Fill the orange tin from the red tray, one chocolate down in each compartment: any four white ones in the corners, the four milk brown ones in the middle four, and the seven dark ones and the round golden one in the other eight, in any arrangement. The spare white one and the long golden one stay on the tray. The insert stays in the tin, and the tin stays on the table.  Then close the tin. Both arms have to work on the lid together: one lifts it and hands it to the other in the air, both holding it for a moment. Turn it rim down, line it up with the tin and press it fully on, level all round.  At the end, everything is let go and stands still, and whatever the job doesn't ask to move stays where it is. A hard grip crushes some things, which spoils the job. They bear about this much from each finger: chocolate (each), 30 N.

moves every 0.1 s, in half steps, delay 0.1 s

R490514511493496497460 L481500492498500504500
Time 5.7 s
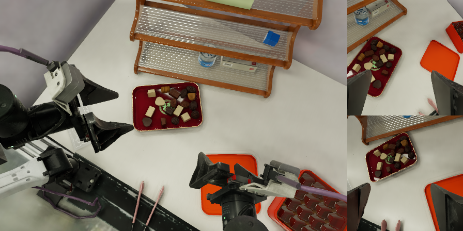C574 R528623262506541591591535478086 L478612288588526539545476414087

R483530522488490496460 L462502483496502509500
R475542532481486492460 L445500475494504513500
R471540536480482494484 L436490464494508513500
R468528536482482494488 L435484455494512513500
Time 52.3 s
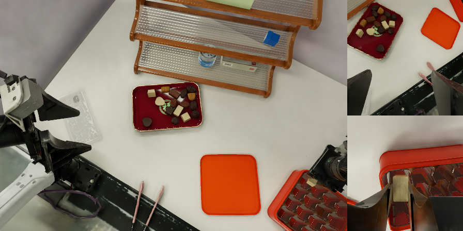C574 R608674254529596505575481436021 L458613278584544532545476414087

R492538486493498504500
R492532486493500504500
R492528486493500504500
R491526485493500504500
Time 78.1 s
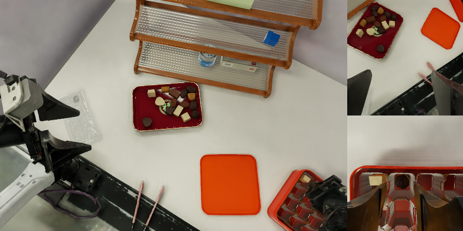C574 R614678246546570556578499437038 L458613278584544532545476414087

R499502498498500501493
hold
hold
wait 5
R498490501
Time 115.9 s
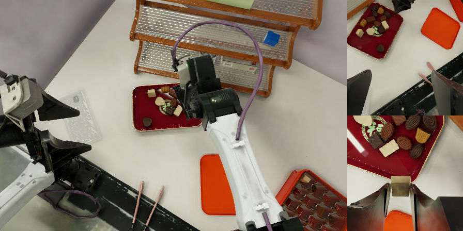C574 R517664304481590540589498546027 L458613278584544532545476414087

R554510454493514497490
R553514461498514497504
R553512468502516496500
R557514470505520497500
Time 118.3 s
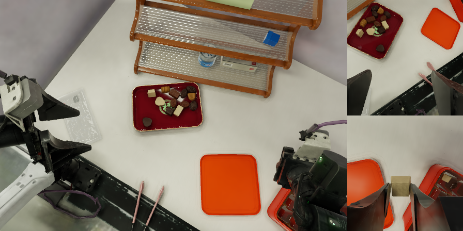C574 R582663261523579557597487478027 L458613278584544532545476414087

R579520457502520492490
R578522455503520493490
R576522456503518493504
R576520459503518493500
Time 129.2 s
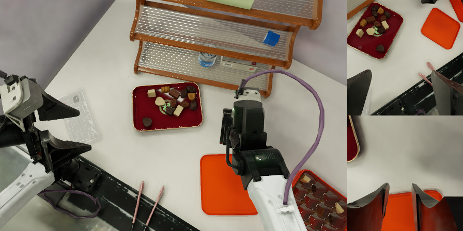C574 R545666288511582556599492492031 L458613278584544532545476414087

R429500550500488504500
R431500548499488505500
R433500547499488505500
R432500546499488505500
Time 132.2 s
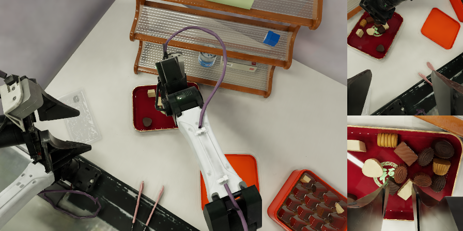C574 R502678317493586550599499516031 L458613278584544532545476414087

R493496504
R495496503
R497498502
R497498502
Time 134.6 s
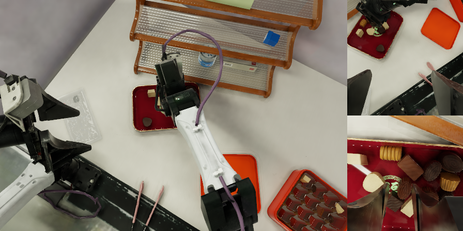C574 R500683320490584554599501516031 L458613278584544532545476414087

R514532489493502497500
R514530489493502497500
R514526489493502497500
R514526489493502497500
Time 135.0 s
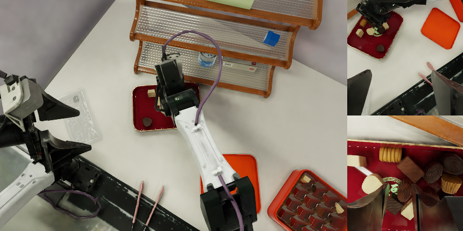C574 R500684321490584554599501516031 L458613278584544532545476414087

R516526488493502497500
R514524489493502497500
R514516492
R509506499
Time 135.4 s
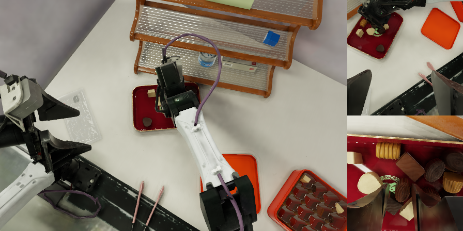C574 R501687319491585552599500516031 L458613278584544532545476414087

R506500499
hold
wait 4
R503498501500500500485
R503498501500500500485
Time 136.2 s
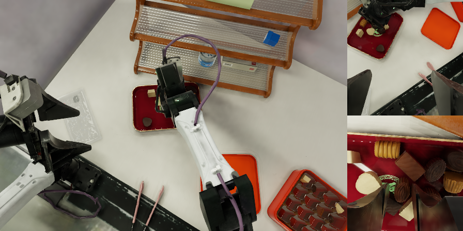C574 R501688319491585551599500516029 L458613278584544532545476414087

R503498501500500500489
R502498499500500500495
R500498500500500500495
R500498500500500500495
R500498500500500500505
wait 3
R501488502
R502478503
R503466505
R504456507
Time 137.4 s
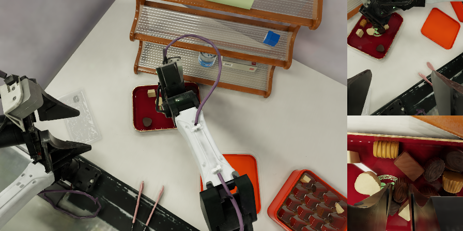C574 R501688319492586550599500516022 L458613278584544532545476414087

R503438510
R500426507
R503414498
R505402490
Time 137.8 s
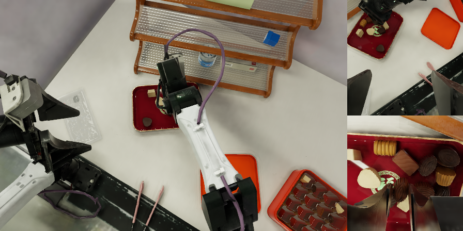C574 R502682319492586550599500515022 L458613278584544532545476414087

R515404482
R521402476508500502500
R525400476512500504500
R527406472514498503500
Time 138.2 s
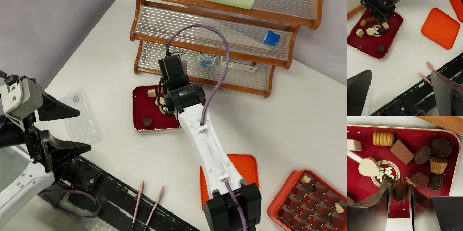C574 R505677316493588547599499515022 L458613278584544532545476414087

R527420475514498503500
R524436478514496503500
R524446478514496503500
R524450478516496504500
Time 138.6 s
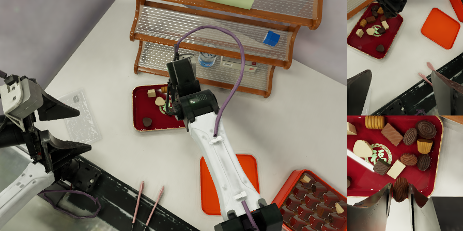C574 R510670309494588548599499513022 L458613278584544532545476414087

R523448479518496506500
R524446481520494506500
R524446486522494505500
R525452483522494505500
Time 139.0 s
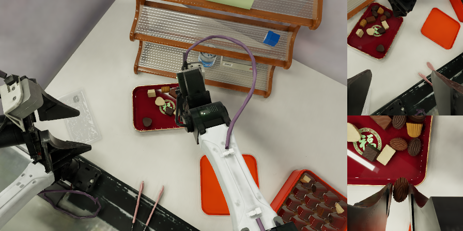C574 R516669303495587548599499513022 L458613278584544532545476414087

R525456483522496505500
R525460480522494505500
R526460482522494505500
R528462481522494505500
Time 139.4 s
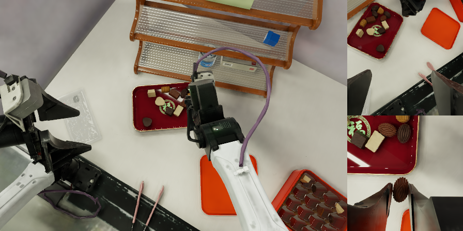C574 R521669296495586551599499512022 L458613278584544532545476414087

R528460481522494505500
R529462478522494505500
R530464477521494504500
R530466477521494504500
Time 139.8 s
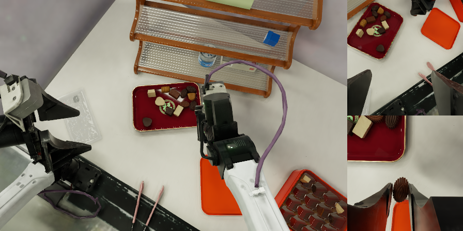C574 R528668290494584554599499512022 L458613278584544532545476414087

R532468476521494504500
R532470476521494504500
R533470473521494504500
R534470475521494504500
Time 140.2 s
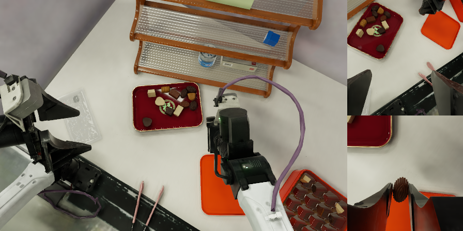C574 R535668283495582557599499511022 L458613278584544532545476414087

R536470474521492504500
R537472473520492502500
R537474473520492502500
R536476471520492502500
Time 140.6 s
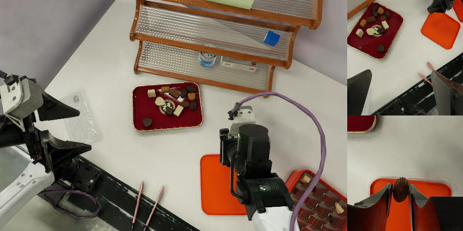C574 R543668275495580560600499509022 L458613278584544532545476414087

R538476470520492502500
R540476469520490502500
R544476469519490500500
R545478466519490500500
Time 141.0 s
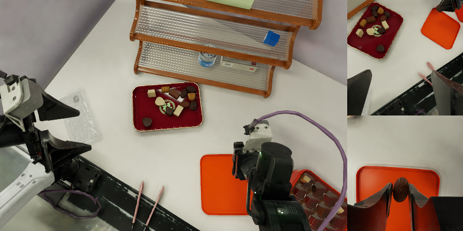C574 R551667268495577563600500508022 L458613278584544532545476414087

R547480465519490500500
R548482459519488500500
R547482462519486500500
R545482462518486499500
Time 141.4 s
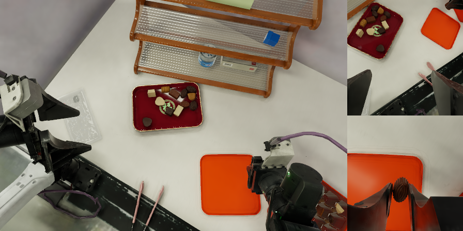C574 R561666260497574567600500505022 L458613278584544532545476414087

R540486462516484500500
R536490462512484500500
R533492462510482501500
R531492463510482501500
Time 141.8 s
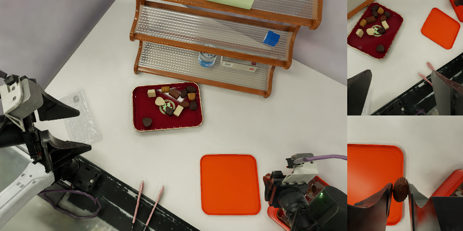C574 R572665253499570571600498503022 L458613278584544532545476414087

R528494462511482503500
R526494461513482502500
R523492465513482502500
R522492466513482502500
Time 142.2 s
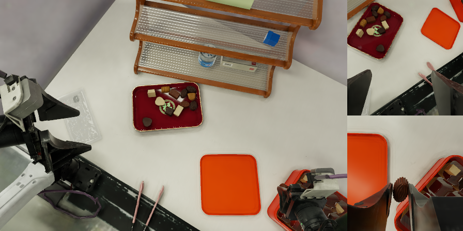C574 R581665246499568573600499503022 L458613278584544532545476414087

R524490467513482502500
R527490467513482502500
R531488470513482502500
R533482473514482501500
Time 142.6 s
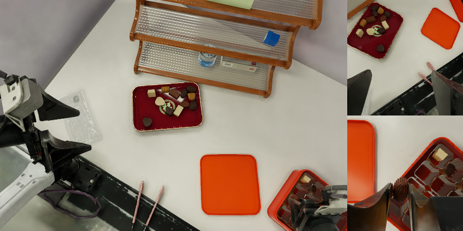C574 R588667237499567574600500502022 L458613278584544532545476414087

R523472491518482499500
R520470495518482499500
R517472497518482499500
R520474495516484500500
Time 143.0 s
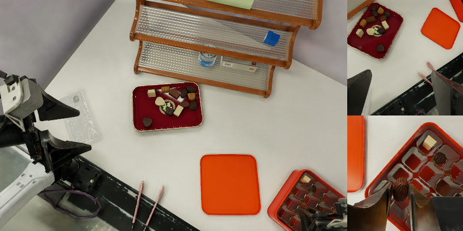C574 R593667232497565576600500504022 L458613278584544532545476414087

R518476499515488498500
R509480504513486499500
R504482507513486499500
R507484508513488499500
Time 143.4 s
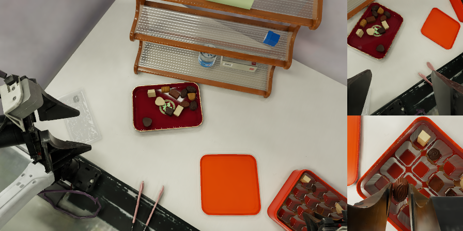C574 R597667229496564576600500506022 L458613278584544532545476414087

R509484507513492499500
R509484507513492499500
R509484507514492501500
R507484508513492502500
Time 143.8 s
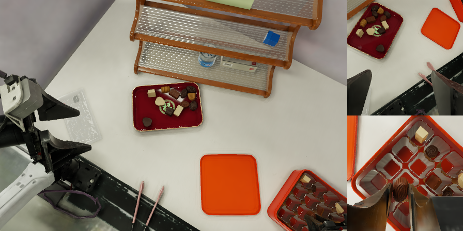C574 R598669227496564577600499506022 L458613278584544532545476414087

R503480512513492502500
R500476516513492499500
R500474519513492499500
R500474519512492500500
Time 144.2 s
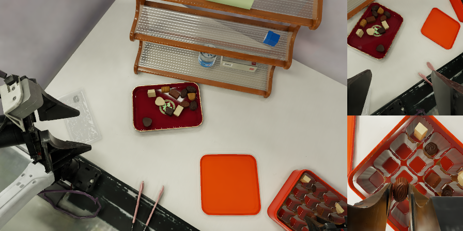C574 R599670226495564577600499507022 L458613278584544532545476414087

R499474517513494502500
R498478515510494501500
R496488512508496502500
R494496506
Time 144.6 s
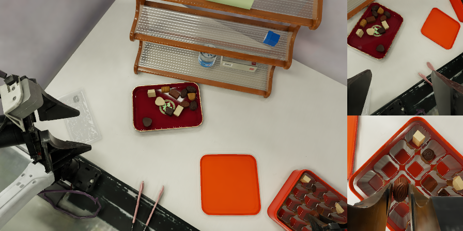C574 R599667228493560579600498509022 L458613278584544532545476414087

hold
hold
hold
hold
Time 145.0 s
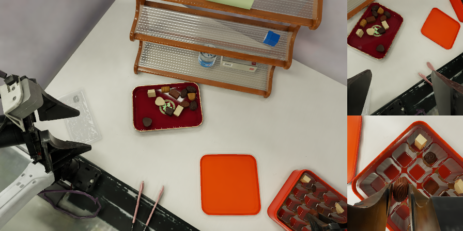C574 R599666229492559580599499510022 L458613278584544532545476414087

hold
R504506502
R506510506
R506512506
R508516505
R503520505
R500522504
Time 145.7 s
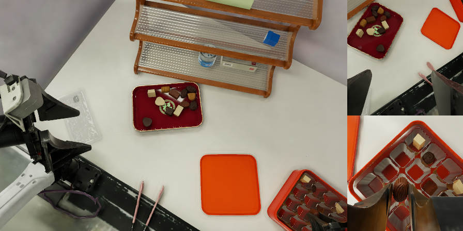C574 R600667229493559580599499510022 L458613278584544532545476414087

R498528504
R492532502
R488536500
R486536499497498507500
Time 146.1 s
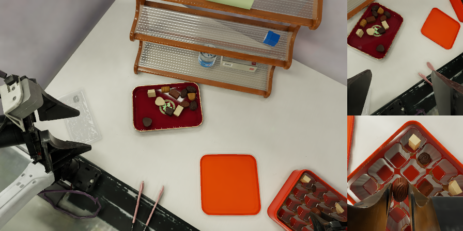C574 R602669229494559581599497510022 L458613278584544532545476414087

R487536501
R487534501
R487534501
R486534499
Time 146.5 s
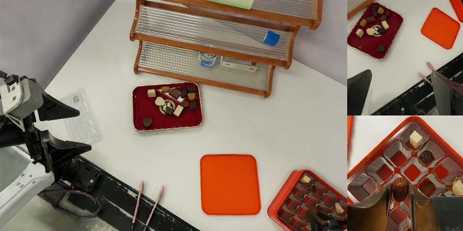C574 R602671229493559580600499510022 L458613278584544532545476414087

R486532499
R486534499
R488534500
R488532500
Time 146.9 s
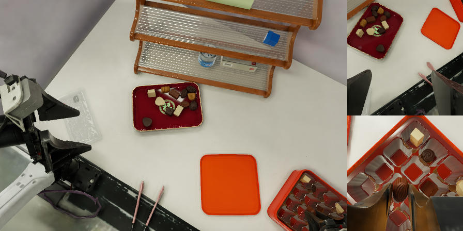C574 R601674229493559580600499510022 L458613278584544532545476414087

R487526501
R487520501
R486516499
R486516499
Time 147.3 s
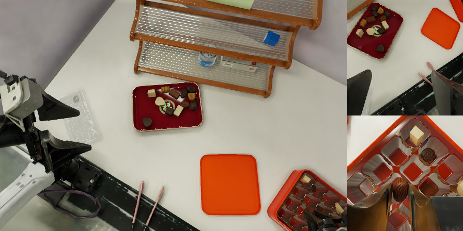C574 R602675230493559580600499510022 L458613278584544532545476414087

R483518499
R486514499
R491508501499500498514
R498502501499500498505
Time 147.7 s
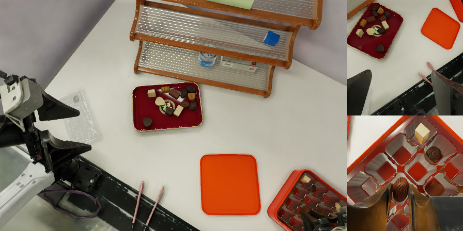C574 R600677229491559580599500510022 L458613278584544532545476414087

hold
R504496500499502498494
R504496500
R503496498
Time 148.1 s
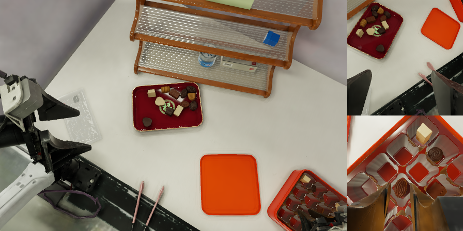C574 R599678230491559580599500511026 L458613278584544532545476414087

R503496498
R503496498
hold
hold
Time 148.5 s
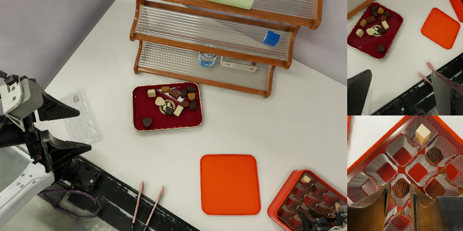C574 R600678230492559580599499511026 L458613278584544532545476414087

hold
hold
R503490498
R503478498
R503466498
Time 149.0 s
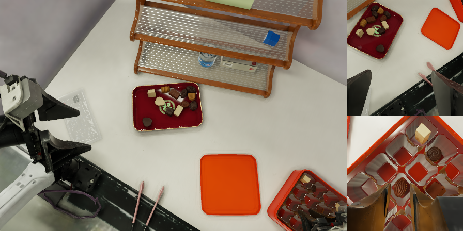C574 R599677229492560580599500510026 L458613278584544532545476414087

R506456499
R503446501
R497438502
R478442513498496501500
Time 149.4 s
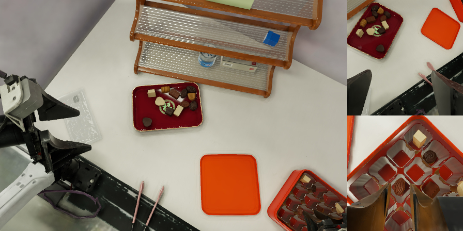C574 R600671230493559580599498510026 L458613278584544532545476414087

R462448525497494502500
R446462535496490505500
R447468536494492506500
R450474537493492504500
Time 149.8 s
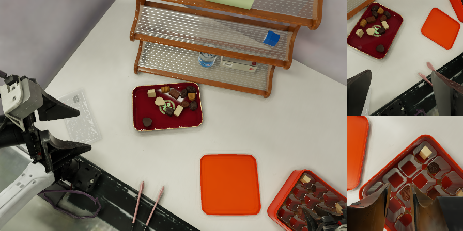C574 R594663234490560579599497515026 L458613278584544532545476414087

R450478542492492502500
R448484545493490500500
R450490549492488498500
R454494551492486495517
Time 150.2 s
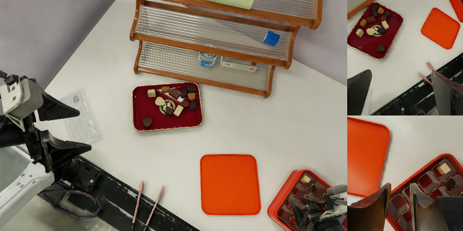C574 R584661240482563576597500524026 L458613278584544532545476414087

R456498555494486494517
R457496556493486492512
R457494561495486491500
R457494564495486491500
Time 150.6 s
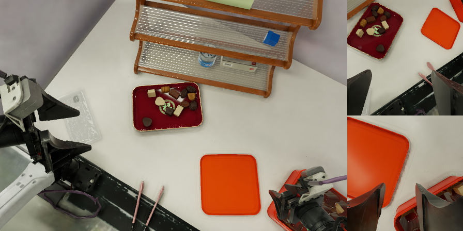C574 R573661247473566570594501535042 L458613278584544532545476414087

R457498568495486491500
R453500570495486491500
R453500573495486491500
R451500574497484490500
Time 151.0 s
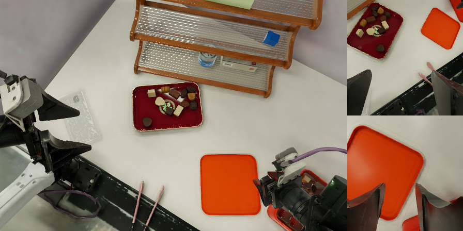C574 R562661255467570563589501546042 L458613278584544532545476414087

R450500577498484492500
R448502576498484492500
R446502577498484492500
R448502576499484491500
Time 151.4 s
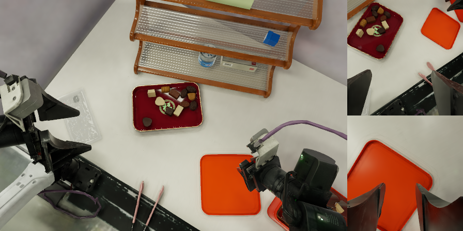C574 R551662263461574555582501557042 L458613278584544532545476414087

R447504574499486491500
R450506572501486490500
R449506570501486490500
R451508569501486490500
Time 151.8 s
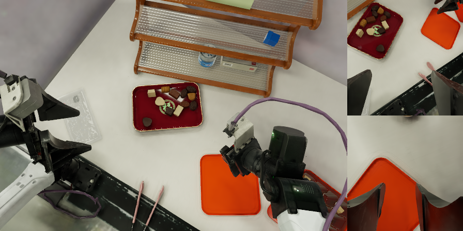C574 R541663271458577548576501565042 L458613278584544532545476414087

R451508569500486493500
R450510565499486491500
R450514560498486492500
R450516553498486492500
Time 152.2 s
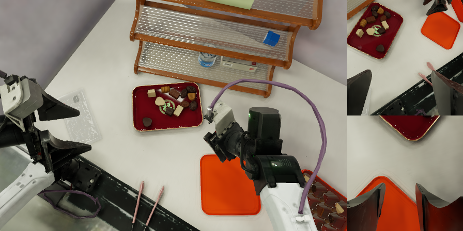C574 R531664281456578543569499573042 L458613278584544532545476414087

R451516550496486493500
R453518549495486491500
R453518549495484491500
R453518547497484490500
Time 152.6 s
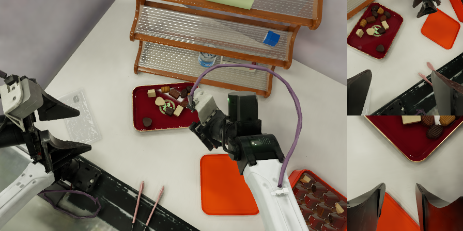C574 R524665288454580539564499577042 L458613278584544532545476414087

R456520543497484490500
R459520541497484490500
R459520541497484490500
R460522538497484490500
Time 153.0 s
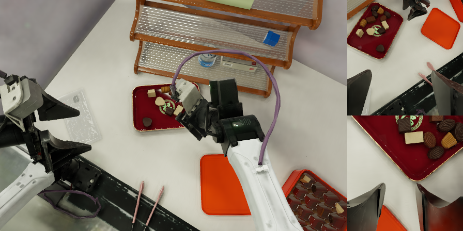C574 R516666294454582534558499581042 L458613278584544532545476414087

R461524535495484491500
R462526534495484491500
R462526534496484493500
R466530532496486493500
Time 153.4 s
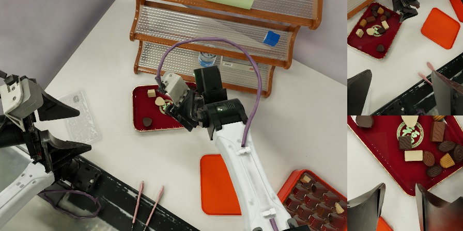C574 R509667300453583530553499585042 L458613278584544532545476414087

R465534531496486493500
R465538528498488492500
R469542526498490492500
R476540519498490492500
